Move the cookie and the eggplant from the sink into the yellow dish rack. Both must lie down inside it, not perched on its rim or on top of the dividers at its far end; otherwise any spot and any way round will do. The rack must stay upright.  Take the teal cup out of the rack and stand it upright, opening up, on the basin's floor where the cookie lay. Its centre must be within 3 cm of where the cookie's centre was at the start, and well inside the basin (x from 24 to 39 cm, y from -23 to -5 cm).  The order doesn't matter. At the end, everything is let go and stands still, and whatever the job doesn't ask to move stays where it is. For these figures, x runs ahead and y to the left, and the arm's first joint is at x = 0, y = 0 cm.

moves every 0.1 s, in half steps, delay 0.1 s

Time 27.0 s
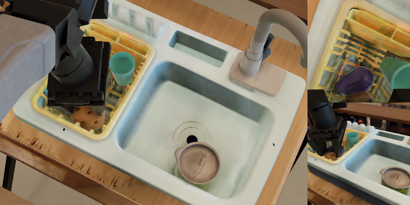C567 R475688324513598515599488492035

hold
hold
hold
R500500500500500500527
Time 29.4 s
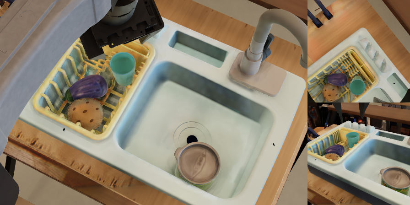C567 R488662339488593535591497541057

R493522505499490506500
R495520506499492506500
R496520504497494506500
R496518504497494506500
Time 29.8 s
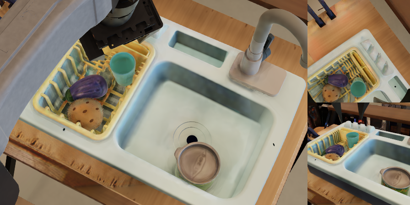C567 R488663340485592535590497544057

R498514502
R498508500
hold
hold
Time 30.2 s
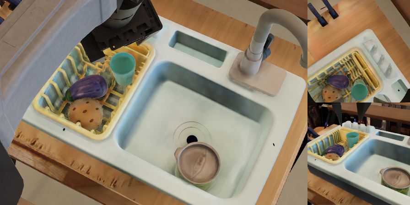C567 R487665340482592534589500546057

hold
R502510498500498500500
R504520496500492500500
R504532496502482502500
R504536498504472502500
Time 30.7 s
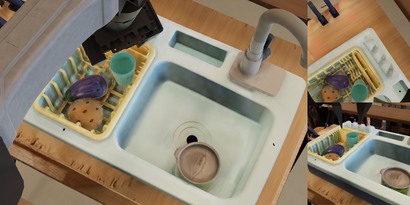C567 R487667340481592533588501548057

R504538502506466503500
R504538504506462503500
R501536506506470503500
R499534506506476501500
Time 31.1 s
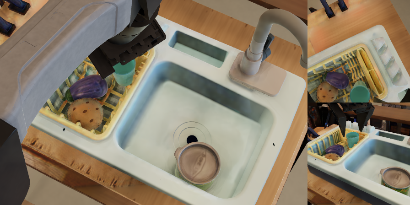C567 R488674339473591531579502562057

R497530506504486500500
R497526506504492498500
R501514508
R501506508
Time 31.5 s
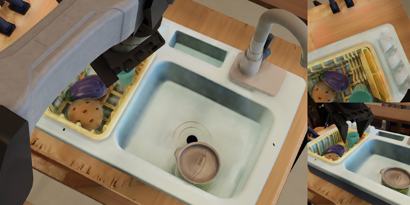C567 R487679339471591530575502566057

R501498508
R501498506
R500498504
hold
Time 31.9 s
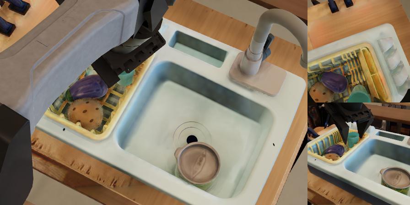C567 R488679339472591531575501566057

hold
hold
R498498500500500500471
R498496500500500500471
R500496500500500500483
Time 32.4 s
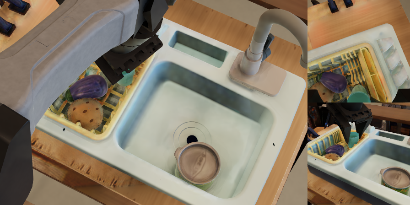C567 R488679340472591531575501566040

R500496500500500500491
R498480498500500500491
R494464495500500500491
R491428491
R489396487
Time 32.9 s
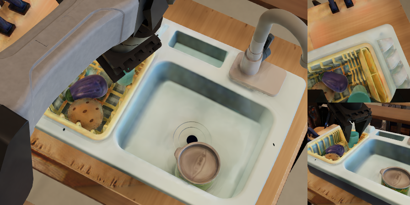C567 R488677339472591531575501566036

R506398472500504500490
R522414458498506502490
R554464437496512504490
R585502423494518503490
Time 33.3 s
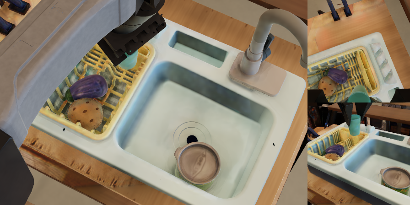C567 R491664339473590534576498565036

R605534423494520503490
R613550430494520503490
R612562438496516504490
R616562442498516502490
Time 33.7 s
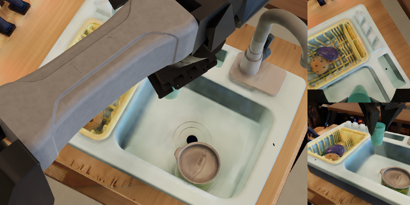C567 R508668326477591535585501553036

R615558450502510498490
R616556458505506494490
R590552476505500492490
R563548488505496492490
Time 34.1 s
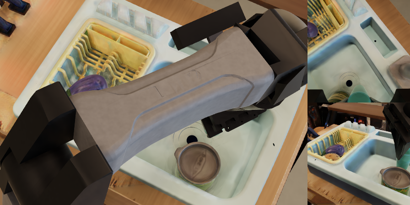C567 R525679316477591535589505545036

R536536499505494494490
R524530502503496494490
R514522503
R506518501
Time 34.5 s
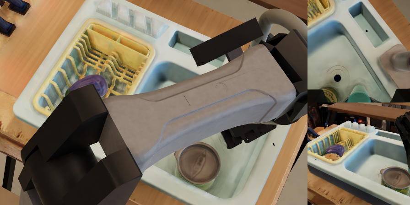C567 R531684316479591537588501547036

R502514498
R500514496
R500512496
R500512496
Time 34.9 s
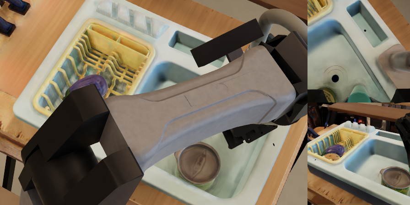C567 R532684316480591537588500547036

R500510496
R498508496
R500506496
hold
